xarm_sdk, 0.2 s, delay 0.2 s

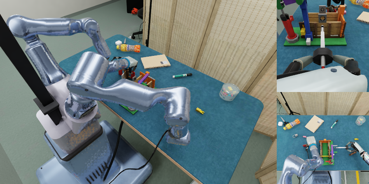R 404 -259 101, -3 90 -44, 100 3 0, 39, tips -6 67 134, -4 128 142, -12 86 85, -30 85 81, -49 91 78. L 459 93 60, 1 0 -100, 95 31 1, 6, tips -8 79 131, -6 111 137, 5 86 86, 23 87 81, 41 93 79. Camera -130 -521 780, 49 47 -73, 68 -73 0
right.set_servo_cartesian([404.5, -258.9, 100.6, -179.6, -63.9, 91.2])
right.set_gripper_position(335)
right.move_thumb(-5.7, 66.6, 134.3)
right.move_index(-4.4, 127.8, 141.8)
right.move_middle(-12.1, 86.0, 85.1)
right.move_ring(-30.1, 85.5, 80.6)
right.move_little(-49.2, 91.0, 77.9)
left.set_servo_cartesian([459.0, 92.9, 59.5, 179.7, 0.1, 108.2])
left.set_gripper_position(52)
left.move_thumb(-8.1, 78.8, 131.3)
left.move_index(-5.8, 111.5, 137.4)
left.move_middle(4.7, 86.0, 85.6)
left.move_ring(22.6, 87.0, 81.0)
left.move_little(41.2, 93.4, 78.5)

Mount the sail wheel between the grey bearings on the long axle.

right.set_gripper_position(0)
right.move_thumb(-5.7, 66.1, 134.4)
right.move_index(-4.4, 127.6, 141.7)
right.move_middle(-12.1, 85.9, 85.2)
left.set_servo_cartesian([457.0, 94.0, 86.6, 180.0, 0.1, 108.3])
left.set_gripper_position(0)
left.move_thumb(-8.1, 78.7, 131.4)
left.move_ring(22.6, 87.0, 81.1)
